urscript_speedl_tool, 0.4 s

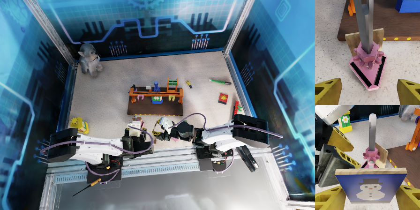R -26 863 317, -90 27 35, 36 -2 93, 51. L -134 895 318, 0 56 83, 100 3 -2, 57. Camera 982, -2 89 47, 100 2 0

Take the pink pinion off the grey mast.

speedl(in_tool([0.000, 0.000, 0.000, 0.00, 0.00, 0.00]), a=5) # right
rq_move(227) # right
speedl(in_tool([0.000, 0.001, 0.000, 0.00, 0.01, 0.00]), a=5) # left
rq_move(96) # left
